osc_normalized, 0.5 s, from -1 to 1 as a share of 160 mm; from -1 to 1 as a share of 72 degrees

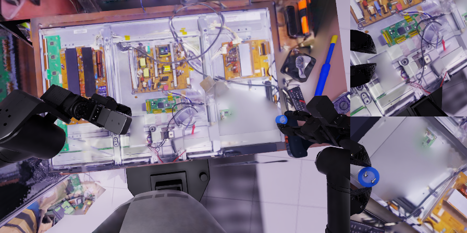R 228 -490 86, 19 16 -97, 64 -76 0, 39. L 300 93 133, -17 -30 -94, -87 50 0, 17. Camera 273 -61 760, 2 -2 -100, -11 -99 2

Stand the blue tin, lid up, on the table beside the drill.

[-0.108, -0.707, -0.008, 0.001, 0.001, -0.240, 1.00, 0.000, 0.000, 0.000, 0.000, 0.000, 0.000, 0.60]
